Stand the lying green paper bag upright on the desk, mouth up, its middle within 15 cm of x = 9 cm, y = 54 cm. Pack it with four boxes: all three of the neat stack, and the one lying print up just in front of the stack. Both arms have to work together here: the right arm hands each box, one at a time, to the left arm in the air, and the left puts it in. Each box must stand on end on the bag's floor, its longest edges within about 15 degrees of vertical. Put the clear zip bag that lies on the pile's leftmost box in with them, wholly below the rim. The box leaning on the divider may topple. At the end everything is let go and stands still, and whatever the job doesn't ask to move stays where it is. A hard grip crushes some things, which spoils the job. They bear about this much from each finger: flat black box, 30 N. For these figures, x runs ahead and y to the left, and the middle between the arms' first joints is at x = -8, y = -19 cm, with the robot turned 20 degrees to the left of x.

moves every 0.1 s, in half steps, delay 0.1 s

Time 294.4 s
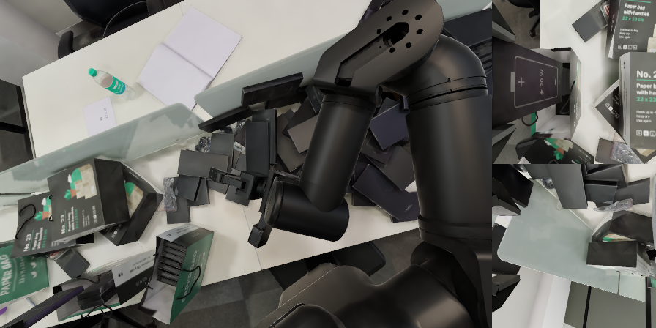C578 R459643256412535531462407497071e541585291 L335622161503600493595500530092e402561127

hold
hold
hold
hold
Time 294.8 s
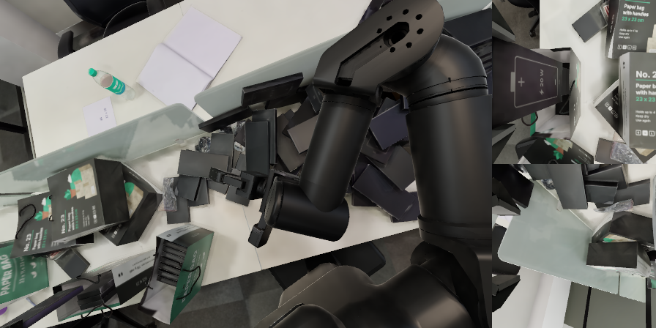C578 R460643256412535531462408497071e541585291 L335622161503600493595500531092e402561128

hold
hold
L500510500
L499520501
L500546503499500501500
